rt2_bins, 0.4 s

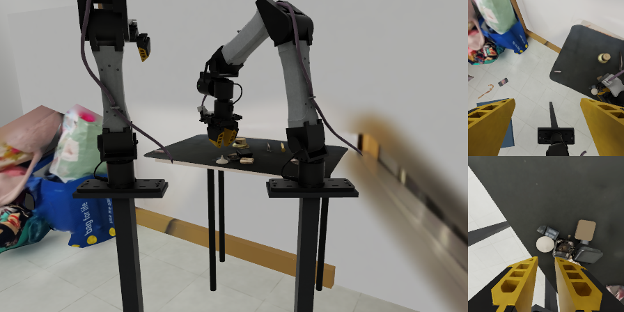R 253 -7 61, 7 5 -100, 61 -79 0, 24. L 273 277 319, 49 0 -87, 1 -100 0, 94. Camera -806 -43 312, 96 0 -27, 0 -100 0

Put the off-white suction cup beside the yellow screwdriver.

0 125 129 112 119 136 140 189 128 128 128 128 128 128 0
